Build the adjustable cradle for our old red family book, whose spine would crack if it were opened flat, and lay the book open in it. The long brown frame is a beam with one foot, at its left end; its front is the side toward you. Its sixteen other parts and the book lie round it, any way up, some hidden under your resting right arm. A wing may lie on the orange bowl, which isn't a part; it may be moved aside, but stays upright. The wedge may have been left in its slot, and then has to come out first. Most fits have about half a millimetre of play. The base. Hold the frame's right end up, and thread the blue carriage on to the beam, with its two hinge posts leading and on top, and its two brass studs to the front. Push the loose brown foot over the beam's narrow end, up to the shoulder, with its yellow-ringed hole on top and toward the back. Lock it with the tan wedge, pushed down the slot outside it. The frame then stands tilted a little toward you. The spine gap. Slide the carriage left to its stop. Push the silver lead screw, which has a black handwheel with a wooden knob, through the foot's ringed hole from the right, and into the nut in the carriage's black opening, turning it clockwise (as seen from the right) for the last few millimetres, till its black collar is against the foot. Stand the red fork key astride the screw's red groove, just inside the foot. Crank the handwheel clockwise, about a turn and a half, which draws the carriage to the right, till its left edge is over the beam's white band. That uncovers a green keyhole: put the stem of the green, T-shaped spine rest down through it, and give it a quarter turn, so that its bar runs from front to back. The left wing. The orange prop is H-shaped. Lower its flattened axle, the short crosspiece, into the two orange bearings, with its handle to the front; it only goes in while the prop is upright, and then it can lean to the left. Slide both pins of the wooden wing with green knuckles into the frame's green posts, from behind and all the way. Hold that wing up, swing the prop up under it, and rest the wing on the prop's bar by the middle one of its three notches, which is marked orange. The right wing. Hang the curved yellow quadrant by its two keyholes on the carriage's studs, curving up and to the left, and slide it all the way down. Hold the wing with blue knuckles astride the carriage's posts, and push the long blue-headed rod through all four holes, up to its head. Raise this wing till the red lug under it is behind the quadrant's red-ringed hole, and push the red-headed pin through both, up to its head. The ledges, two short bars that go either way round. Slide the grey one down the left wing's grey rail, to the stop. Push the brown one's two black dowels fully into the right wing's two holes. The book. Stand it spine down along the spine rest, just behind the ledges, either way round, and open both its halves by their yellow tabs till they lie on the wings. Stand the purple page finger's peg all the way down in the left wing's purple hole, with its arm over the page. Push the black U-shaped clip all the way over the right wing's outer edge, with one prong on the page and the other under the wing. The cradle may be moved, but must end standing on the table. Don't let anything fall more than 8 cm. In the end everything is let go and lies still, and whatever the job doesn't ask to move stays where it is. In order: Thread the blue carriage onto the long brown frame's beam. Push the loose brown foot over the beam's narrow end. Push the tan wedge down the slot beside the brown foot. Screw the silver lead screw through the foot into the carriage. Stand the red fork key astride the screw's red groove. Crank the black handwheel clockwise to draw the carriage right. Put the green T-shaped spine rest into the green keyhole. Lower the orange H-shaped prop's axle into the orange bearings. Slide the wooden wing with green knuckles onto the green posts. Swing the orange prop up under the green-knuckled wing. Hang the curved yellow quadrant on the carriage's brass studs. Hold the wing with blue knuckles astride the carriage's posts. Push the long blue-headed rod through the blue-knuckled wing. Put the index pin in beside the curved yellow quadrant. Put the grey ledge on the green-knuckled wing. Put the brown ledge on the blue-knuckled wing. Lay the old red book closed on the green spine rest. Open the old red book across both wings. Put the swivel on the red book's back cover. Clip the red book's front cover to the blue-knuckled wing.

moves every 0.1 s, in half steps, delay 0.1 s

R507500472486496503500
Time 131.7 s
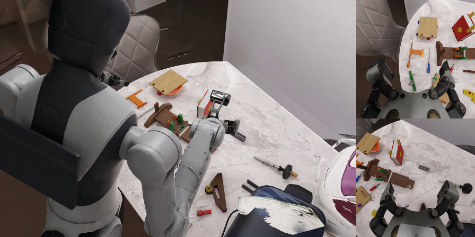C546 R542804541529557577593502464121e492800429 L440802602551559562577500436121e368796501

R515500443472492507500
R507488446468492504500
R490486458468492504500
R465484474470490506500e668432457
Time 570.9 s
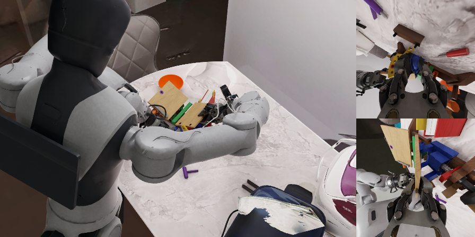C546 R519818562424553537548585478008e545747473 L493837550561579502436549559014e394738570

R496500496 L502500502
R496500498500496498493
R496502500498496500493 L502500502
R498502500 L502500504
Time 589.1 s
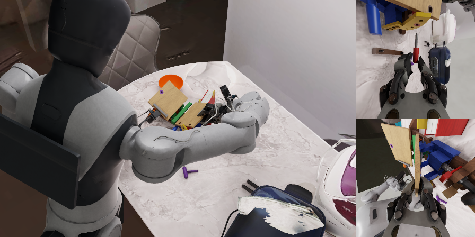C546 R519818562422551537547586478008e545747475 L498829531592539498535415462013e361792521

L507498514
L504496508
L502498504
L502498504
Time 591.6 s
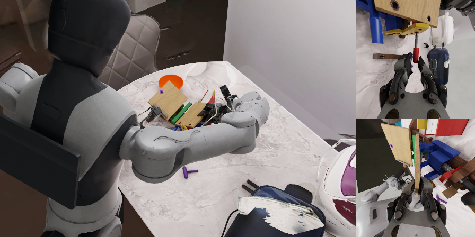C546 R519818562422551537547586478008e545747475 L499828534593538498534414462013e363792522

L500502506
L502504506
L504504504
L506502502
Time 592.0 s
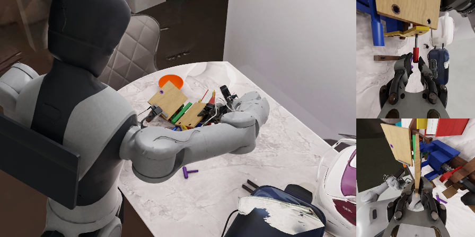C546 R519818562422551537547586478008e545747475 L500828535593538498534414462013e363792523

L506500502
L504500502
L502500502
hold
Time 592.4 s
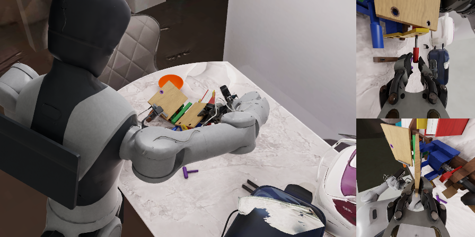C546 R519818562422551537547586478008e545746475 L501828536593538498534414462013e364792523

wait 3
R498498500500500498493 L504500500500494500490
R498496500498502496493 L506500498500488500490
L504500496500492500490
R500500498502498502493 L502500496
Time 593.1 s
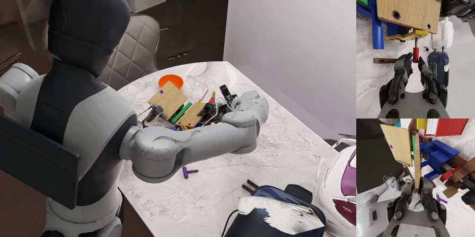C546 R519817562424553537548585477008e545746474 L502828536593538503536414464013e365793521

R502502498
R500504500502500504493 L502500500
L502502502
L502502502
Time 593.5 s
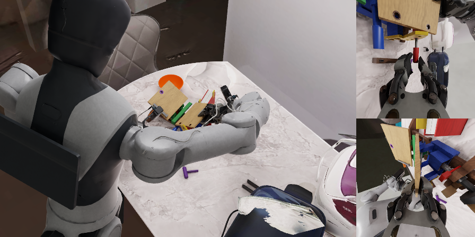C546 R519818562423551537547586478008e545746474 L502828536593538503536414464013e365793521

R498498500 L504500504
R496496502498500496493 L504500504
R496496502 L504498506
R496496502 L502496506
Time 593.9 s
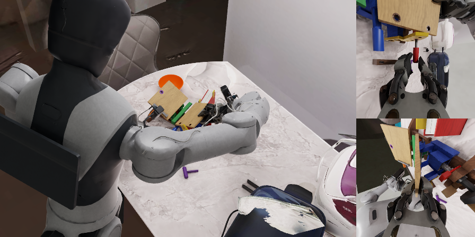C546 R519818562423553537548585478008e545746474 L502828537593538503536414464013e366793521

R498498500 L502496508
R498500500502500502493 L502498506
L502500504
hold
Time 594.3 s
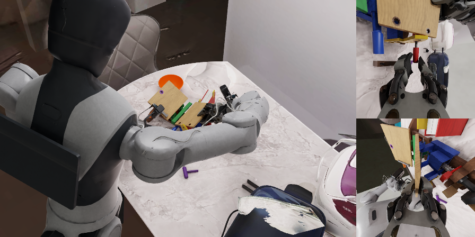C546 R519818562423552537548585478008e545746474 L503828538592538503537414464013e366793522

hold
hold
R500500498 L500496506500504498490
R498500498498500498493 L501492512498506498490
R496502498 L503492514
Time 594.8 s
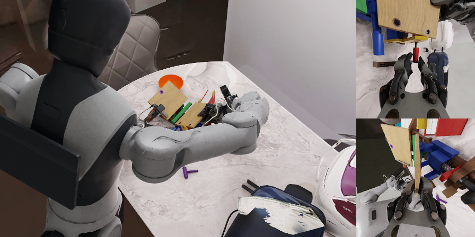C546 R519818562423552537547585478008e545746474 L503828538593538501535414464013e367793523

R496502496500498500493 L505494514
R496504494 L505494512
R496506494500498502493 L505494514
R496506494 L507496514
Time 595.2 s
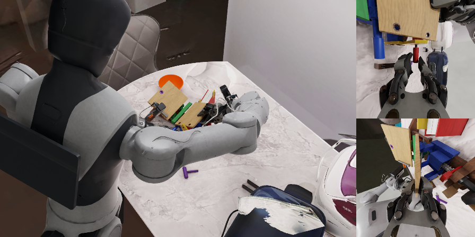C546 R519818562423552538547585478008e546746473 L504827540593538500535413464013e367792524

R496504494 L507494514
R494504494 L507492514
R494502494496498498493 L507492516
R492502494 L507492516
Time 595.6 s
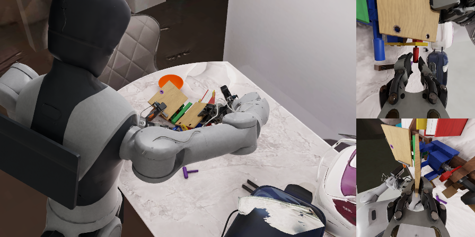C546 R519818562423552538547585478008e546746473 L504827540593538499535413464013e368792525

R490502495 L505492518
R490504493 L505494518
R490504493498496502493 L507494518
R490504493 L507494516
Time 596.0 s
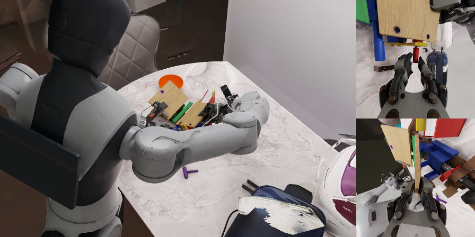C546 R520818562424553538548585478008e546745473 L505827540593538499535413464013e369792525

R488504493 L503494516
R486504493 L503494516
R486504493 L503494516
R485504491 L503494516
R485504491 L503494516
R485504491 L503494516
R485504491 L501492516
R486504493 L501492514
R485504491 L501494516
R485504491 L503494516
R485504491 L503494514
R485504491 L501494514
R490502495498498502493 L501496510
R496502498 L500498506500498498490
R500500500500500500493 L500500502
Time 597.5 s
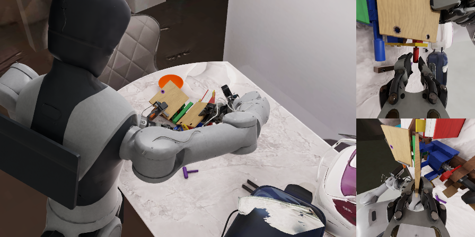C546 R520818562424553538547585478008e546746473 L505827541593538499535413464013e369792525

hold
hold
hold
hold
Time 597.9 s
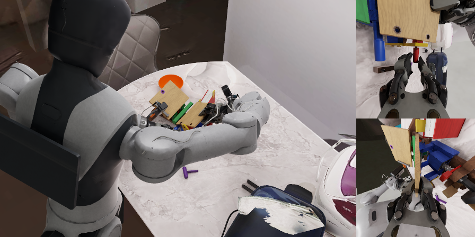C546 R520818562424552538547585478008e546746474 L505827541593537499534413465013e369792525

L502496508504496498490
R498502498498498502493 L505492514506492496490
L507490516506492496490
R496504496 L505490516504494496490
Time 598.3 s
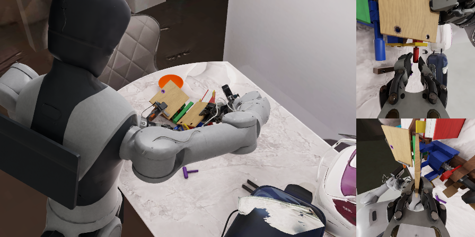C546 R521817563424552539547585477008e545746474 L506827541593536502534413464013e369793524

R492506492500496502493 L505490514
R492506492 L503492514
R494508492 L503492516
R494506492 L505494514
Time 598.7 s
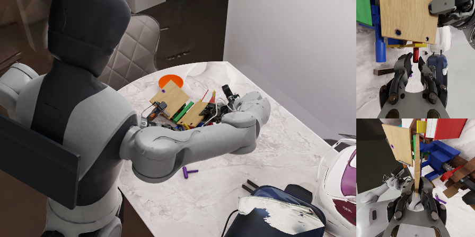C546 R521817563424552539547586478008e545746474 L506827542594535504534413464013e369793523

R494506492 L507496516
R494506492 L507492516
R492504492 L507490518
R490504493 L505490516
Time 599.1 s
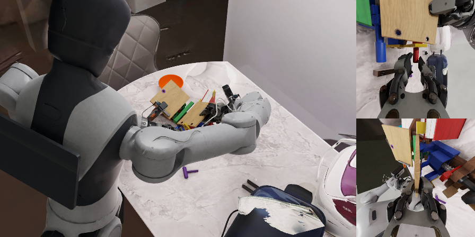C546 R521817563424552539547586478008e545746474 L507827542594535503534413464013e370793524

R490504493 L505490516
R490504493 L503490516
R490504493 L503490516
R490504493 L503490516
R490504493 L503490516
R490504493 L503490516
R490504493 L503490516
R490504493 L503490516
R490504493 L503490516
R490504493 L503490516
R490504493 L503490516
R490504493 L503490516
R490504495 L503494512502498500520
R492504494 L502496506500498500520
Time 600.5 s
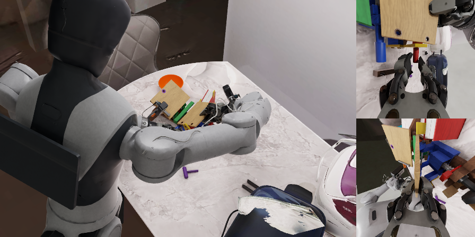C546 R521817563424552539547586478008e545746474 L507827542594535503534413464014e370793524

R496502496 L500498500500500498516
R498502498 L497506490
R500502498500502500493 L498508492
R502500500 L498508494
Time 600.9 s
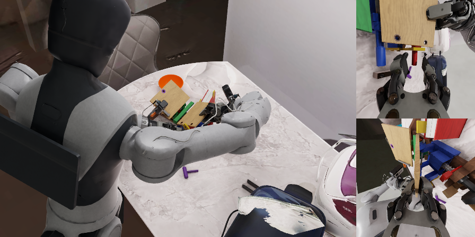C546 R521817563423552538547586478008e545746474 L507826543594534504533413464032e370793524

L498506492
L498506492
L498506492
L498504494
L498504494
L498504496
L498504496
L498504496
L498504496
L498504496
L500502496
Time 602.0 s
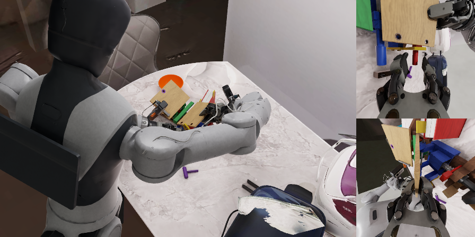C546 R521817563424551539546586478008e545746474 L507827543594534504533413464032e370793524

hold
R498500498500502500493 L488498497
R496500496 L476494495500504500500
R494500492500504500493 L466490496
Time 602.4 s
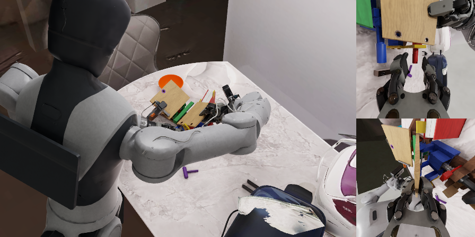C546 R521817563424552539547586478008e546746473 L505827542594534503533413464032e369793524

R491500490500506500493 L462486500500504500500
R494500492 L476492499
R494502492500504502493 L480494501500504500500
R492502492500506502493 L478492497
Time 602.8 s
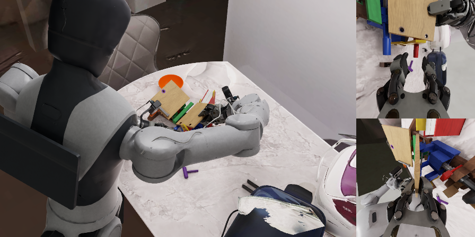C546 R520817561425552542546586476008e548745470 L499825541594535500532413463032e363791524

R492500492 L480494501500502500500
R492500492500504500493 L484494499500504500500
R492500492 L484494501500504500500
R491500490500504500493 L484496503500504500500
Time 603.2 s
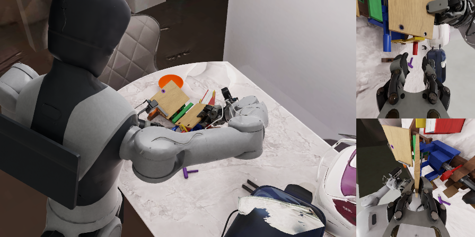C546 R518817560427552544545586475008e549744467 L496824541594535497531413462032e359790525

R491502490500504500493 L486496501
R491502490500504502493 L488496501500504500500
R492500492 L490496501
R492500492500504502493 L492496504502504500500
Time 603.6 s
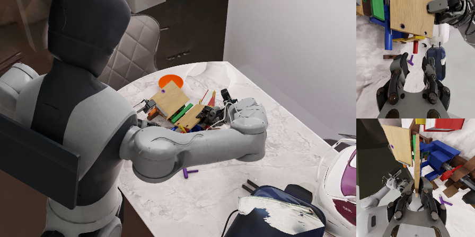C546 R517817559428552546545586474008e550743464 L493824540593535494530413462032e357789526

R492500494 L494496502
R494500494 L496496502
R496500496 L500496502
R496500498 L500496502
